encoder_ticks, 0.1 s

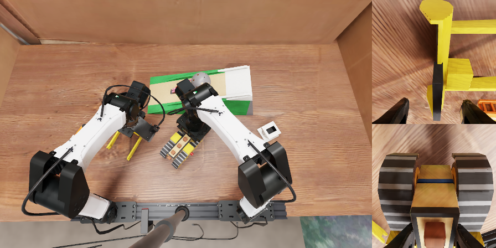R joints 31 105 86 -76 -15 72, 259 -44 120, -18 18 -97, -67 -74 -1, 31. L joints -22 99 71 -60 -16 98, 312 177 93, 14 23 -96, -88 48 -1, 45. Camera 53 -33 850, 33 0 -95, -1 -100 0
2406,3247,3024,1182,1875,2873,31,1799,3175,2856,1371,1870,3160,45

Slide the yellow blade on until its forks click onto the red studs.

2406,3247,3024,1182,1875,2873,0,1811,3183,2840,1395,1869,3170,46
